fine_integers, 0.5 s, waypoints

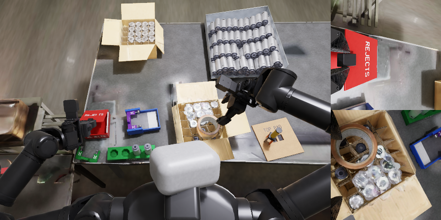R 436 -187 208, 13 36 -92, 94 -34 0, 92. L 416 394 157, 61 4 -79, 7 -100 1, 24. Camera -38 29 1153, 46 2 -89, 1 -100 -1
43639,-18707,20846,-23565,-16517,-4623,9240,41564,39434,15690,-29543,-1019,-10125,2399

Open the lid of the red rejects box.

43648,-18729,20829,-23564,-16524,-4623,9240,51529,40202,20669,-29834,-937,-9076,1856
